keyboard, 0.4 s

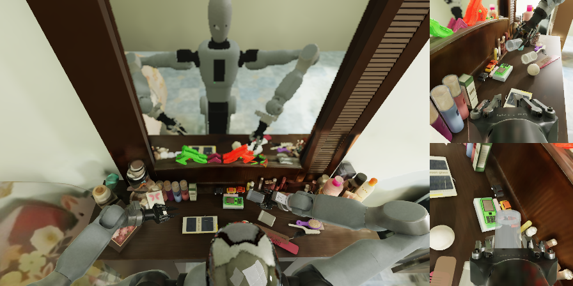R 231 1102 574, -45 74 50, 36 -36 86, 55. L -172 1050 472, 79 50 34, 40 0 -92, 25. Camera 1228, 1 76 65, 100 -1 0

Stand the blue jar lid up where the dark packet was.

R> d25 r15 w6 i20 q37 l18 x41
